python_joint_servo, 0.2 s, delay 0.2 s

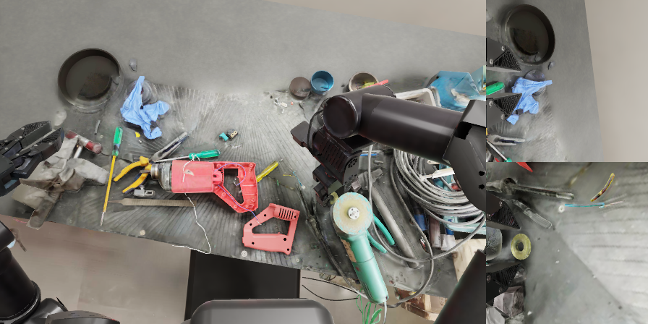R joints 65 -160 -40 -92 -149 68 -27, 308 -208 20, -31 -26 -91, 65 -76 0, 42. L joints 6 34 48 -141 -12 81 -88, 374 439 221, 75 -33 -58, -38 -92 3, 27. Camera 215 24 866, 19 2 -98, 9 -100 0
right.servo_j([1.128, -2.800, -0.690, -1.600, -2.607, 1.186, -0.477])
right.gripper.move(0.042)
left.servo_j([0.102, 0.597, 0.842, -2.466, -0.218, 1.412, -1.537])
left.gripper.move(0.027)

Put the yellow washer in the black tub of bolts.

right.servo_j([1.135, -2.797, -0.689, -1.603, -2.601, 1.180, -0.478])
